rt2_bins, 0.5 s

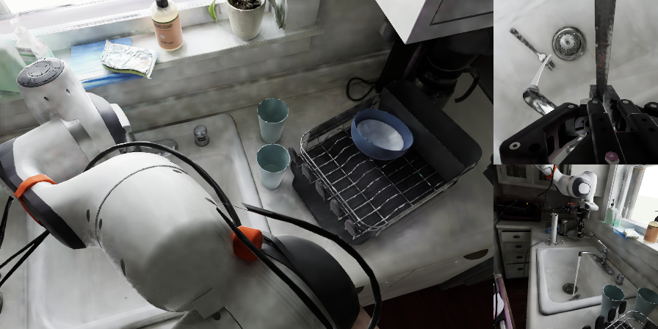R 533 67 235, -3 3 -100, 71 70 0, 11. Camera 53 27 993, 41 -27 -87, -55 -83 0

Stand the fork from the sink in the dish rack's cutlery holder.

0 84 40 128 113 116 100 255
